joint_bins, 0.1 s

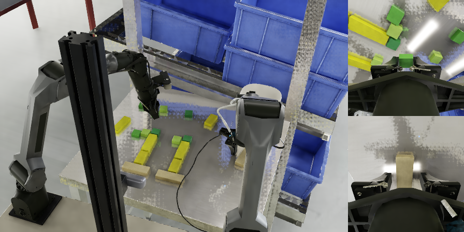R joints 11 104 -68 -7 46 28, 365 -230 18, 14 -2 -99, 17 98 0, 53. L joints -23 114 -93 -8 58 36, 407 94 77, 18 -19 -96, 83 56 5, 27. Camera -555 -334 887, 74 27 -62, 34 -94 -1

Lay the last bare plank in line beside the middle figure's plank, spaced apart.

128 128 128 128 128 129 46 124 127 132 121 128 155 44
